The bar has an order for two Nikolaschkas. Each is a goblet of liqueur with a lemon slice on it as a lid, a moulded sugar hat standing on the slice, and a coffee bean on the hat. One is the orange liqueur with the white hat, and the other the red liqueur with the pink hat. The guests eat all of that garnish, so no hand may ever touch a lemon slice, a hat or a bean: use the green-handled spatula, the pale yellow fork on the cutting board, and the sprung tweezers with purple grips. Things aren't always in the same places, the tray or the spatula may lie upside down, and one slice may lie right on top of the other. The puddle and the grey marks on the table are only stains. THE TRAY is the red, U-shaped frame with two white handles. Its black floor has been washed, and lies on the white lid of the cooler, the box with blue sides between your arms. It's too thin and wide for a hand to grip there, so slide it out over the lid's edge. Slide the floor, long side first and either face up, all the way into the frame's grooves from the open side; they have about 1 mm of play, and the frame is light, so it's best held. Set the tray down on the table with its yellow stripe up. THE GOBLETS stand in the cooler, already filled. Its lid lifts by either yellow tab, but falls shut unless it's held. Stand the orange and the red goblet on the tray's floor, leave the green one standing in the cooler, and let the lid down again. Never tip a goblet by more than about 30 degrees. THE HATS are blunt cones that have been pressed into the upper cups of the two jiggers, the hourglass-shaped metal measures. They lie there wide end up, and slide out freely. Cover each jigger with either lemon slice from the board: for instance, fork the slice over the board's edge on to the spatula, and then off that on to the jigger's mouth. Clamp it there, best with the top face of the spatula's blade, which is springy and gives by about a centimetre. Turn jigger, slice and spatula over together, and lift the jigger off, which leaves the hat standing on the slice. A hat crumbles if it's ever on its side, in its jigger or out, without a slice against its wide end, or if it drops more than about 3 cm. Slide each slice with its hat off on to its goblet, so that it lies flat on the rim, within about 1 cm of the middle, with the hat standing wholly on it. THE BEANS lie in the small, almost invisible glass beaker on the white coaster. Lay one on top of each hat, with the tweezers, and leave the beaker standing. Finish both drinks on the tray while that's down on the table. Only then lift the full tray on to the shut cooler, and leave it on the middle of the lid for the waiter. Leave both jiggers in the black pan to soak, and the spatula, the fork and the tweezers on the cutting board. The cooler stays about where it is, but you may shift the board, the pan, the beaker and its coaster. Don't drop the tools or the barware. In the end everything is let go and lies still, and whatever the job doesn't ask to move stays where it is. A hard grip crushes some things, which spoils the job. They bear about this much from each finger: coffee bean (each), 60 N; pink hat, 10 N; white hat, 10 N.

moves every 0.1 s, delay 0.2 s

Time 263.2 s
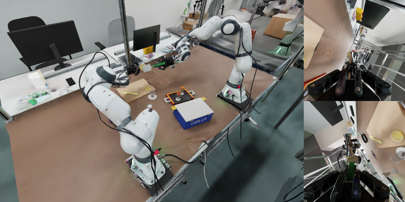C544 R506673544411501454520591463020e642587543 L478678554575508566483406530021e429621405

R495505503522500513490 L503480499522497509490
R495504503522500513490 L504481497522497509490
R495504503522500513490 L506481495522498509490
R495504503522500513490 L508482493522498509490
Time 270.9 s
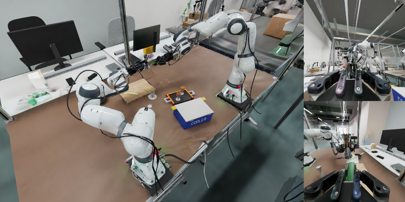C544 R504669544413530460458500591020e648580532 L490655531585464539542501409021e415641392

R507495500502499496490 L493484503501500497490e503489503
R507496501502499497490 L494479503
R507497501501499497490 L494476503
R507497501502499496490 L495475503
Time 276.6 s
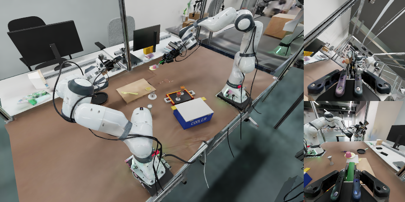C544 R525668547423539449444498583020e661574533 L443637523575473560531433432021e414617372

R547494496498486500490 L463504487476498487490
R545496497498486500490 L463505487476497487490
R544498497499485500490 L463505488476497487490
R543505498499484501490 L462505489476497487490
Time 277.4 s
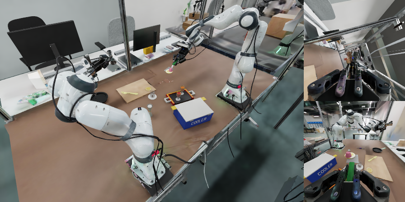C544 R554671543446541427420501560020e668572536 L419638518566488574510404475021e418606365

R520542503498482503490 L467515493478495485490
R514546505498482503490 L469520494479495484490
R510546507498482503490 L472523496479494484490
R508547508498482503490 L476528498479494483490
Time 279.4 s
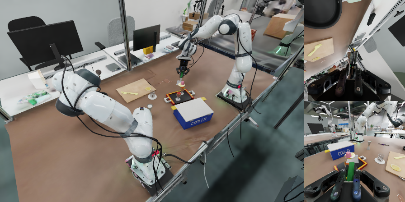C544 R571703542478539411403502525020e645587548 L386681514533524592422452540021e421603371

R493500504499499503490 L495558500486486479490
R493500504499499503490 L495560500486486479490
R494501504499499503490 L495562501486486479490
R496502503 L495564501487487480490
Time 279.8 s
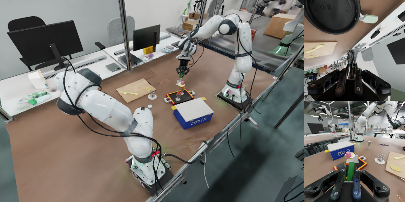C544 R570702542478539410403502525020e645587549 L382693512524531592409474532021e421605374

R498503502 L496565502489489482490
R499503500e500504507 L497558504492491486490
R499503500e500503507 L499555505495494490490
R499502500 L501550506497496494490
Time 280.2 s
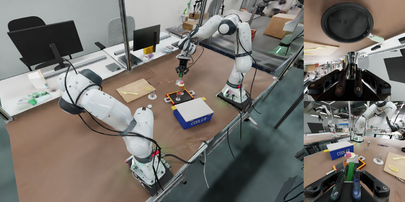C544 R569702543477538410403500525020e645587550 L379705511518538591403493523021e420608377

R499503502 L503547506498498496490
R499504501 L504544505498499497490
R498504500 L505538505
R498504500 L506536505
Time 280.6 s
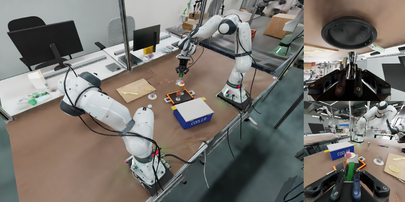C544 R569702543477537410403500524020e646587551 L378713511517539591402498519021e418613379

R498504500 L507534504
R498504500 L507534504
R499504501 L508534503
R499504501 L508534503
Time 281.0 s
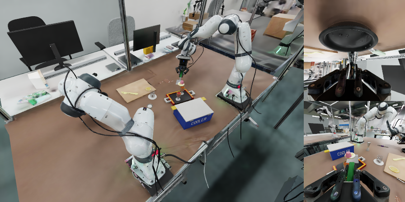C544 R569702543478537410403500524020e646587551 L378716512517539591402500519021e417615379

R499503500 L508535503
R499502500 L508532503
R499502500e502501505 L509530503
Re503500505 L509528503
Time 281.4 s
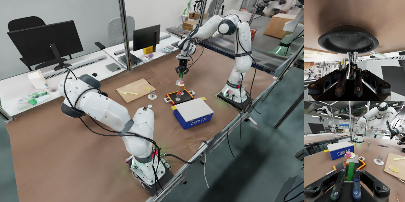C544 R569703543478537410403500524020e646588551 L377718512517539591402500518021e416617380

L509526503
L509526503
L510526502
L510527502
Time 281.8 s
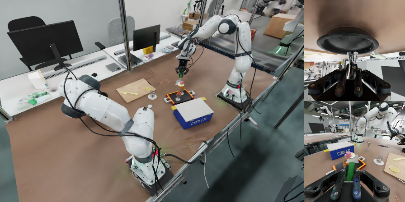C544 R569703543478537410403500524020e646588552 L377719512517538591402500518021e416618380

L510527502
L510527502
L510527502
L510527502
L509524502
L507517502
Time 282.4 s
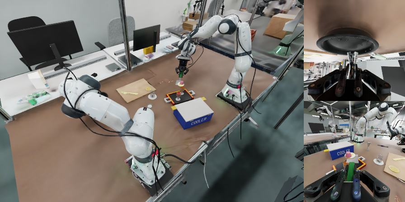C544 R569703543478537410403500524020e646588552 L378721512517539590402499519021e416619380

L503509502
hold
hold
L502499499
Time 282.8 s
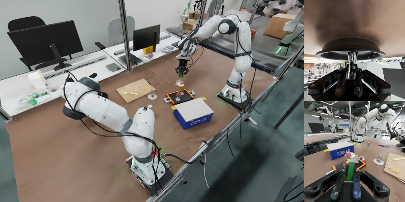C544 R569703543478537410403500524020e646588552 L379726513517539590402500519021e415622381

L502499498
L502499498
L502499498
L502499498
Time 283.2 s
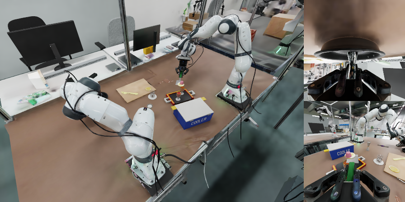C544 R569703543478537410403500524020e646588552 L379726513517539590402499519021e415622381

L502499498
L502499498
L502499498
L502499498
L502499498500500499540
L501499498500500499540
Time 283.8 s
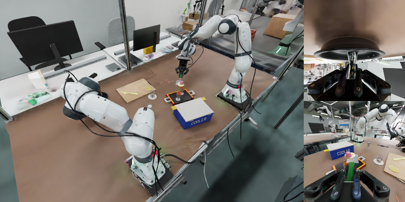C544 R569703543478537410403500524020e646588552 L379726513517540590402499520021e415622381

L501499498500500499540
L502500498500500499532
L502501497500500499520
L502501497500500499508
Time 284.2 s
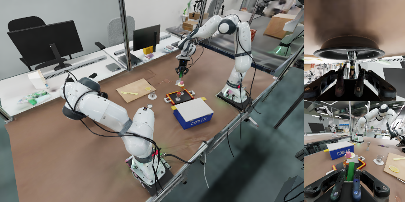C544 R569703543478537410403500524020e646588552 L379725513517539590402499519054e415622381

L502501497
L502501498
L503501498
L502501498
L502500498
L502500498
L502500498
L501499492
L499498486
L498497481
L498496477
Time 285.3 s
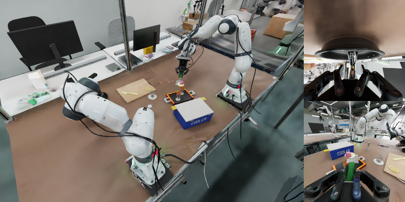C544 R569703543478537410403500524020e646588552 L379725512517539590402499519062e414622380

L499484474
L501473471
L502460468
L504453465499503502500
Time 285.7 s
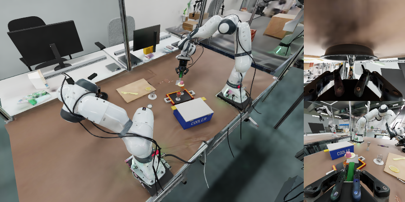C544 R569703543478537410403500524020e646588552 L376725507516539591402500517062e414620376

L510451473496503508474
L516451483493503514474
L523458499490504520475
L526467511488503524490
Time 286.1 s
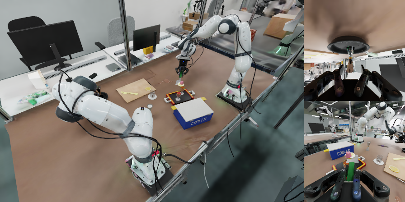C544 R569703543478537410403500524020e646588552 L375712500515540591402494519046e418610372

L527474519488503526500
L526480523489503527500
L525483523489503527500
L524484522489503526500e535478532
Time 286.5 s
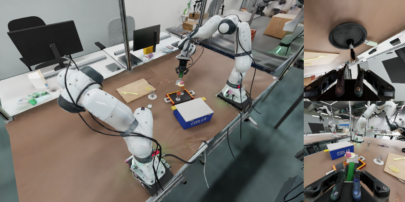C544 R569703543478537410403500524020e646588552 L382703506507552585407473525036e425600375

L525485520488504525500e535480532
L524484519488504525500
L524484519488505525500
L524485519488505525500
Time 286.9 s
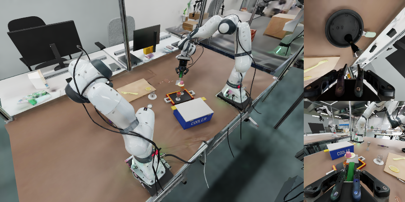C544 R569703543478537410403500524020e646588552 L392701513497563578418454534036e433596384

L523487517489505522500
L521489515489505519500
L516491511491504516500e542486527
L511492508492503513500
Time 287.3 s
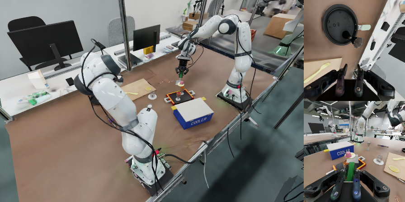C544 R569703543478537410403500524020e646588552 L401699519487570570432442546036e441594393

L509489504493501511500
L511487502494501510500
L514486500494502509500
L514487499494502508500
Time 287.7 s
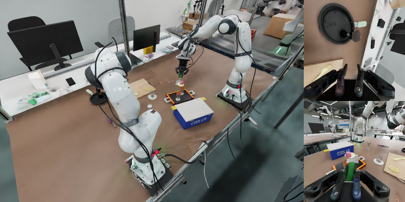C544 R569703543478537410403500524020e646588552 L405701523480574564442438553036e452592402

L514487499494502507500
L516487499494502507500
L516487499494502506500
L516487498494502506500
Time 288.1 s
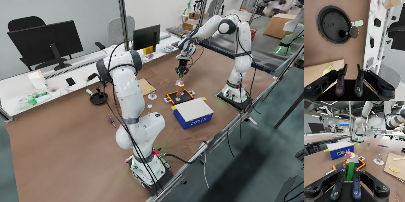C544 R569703543478537410403500524020e646588552 L409701525474576560451436559036e465591407

L516488498494503506500
L516488498494503506500
L515488498494502505500
L514489499494502506500
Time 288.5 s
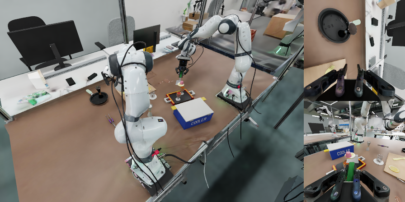C544 R569703543478537410403500524020e646588552 L414701526469577556459437565036e477590410

L514491500493502506500
L514494502493502507500
L515497503491503509500
L516498504490503510500
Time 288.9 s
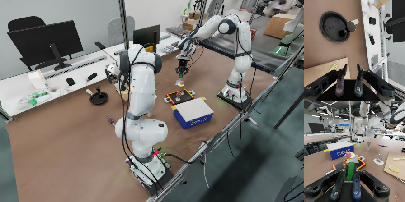C544 R569703543478537410403500524020e646588552 L420701525466579551466439572036e489591412

L519500504488504512500
L522501504486505514500
L524503504484506515500
L524504504483507516500
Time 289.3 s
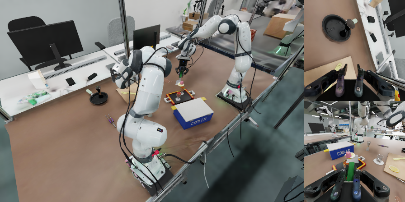C544 R569703543478537410403500524020e646588552 L427706525461582542478447582036e502596414

L523505505482507516500
L522506506482507516500
L521506506482507516500
L521506506482508516500
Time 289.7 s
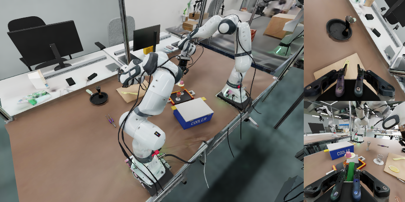C544 R569703543478537410403500524020e646588552 L436714522453584528493464593036e516604416

L520505506482507515500
L519502506484506514500
L515496508488505512500
L511493510492504510500
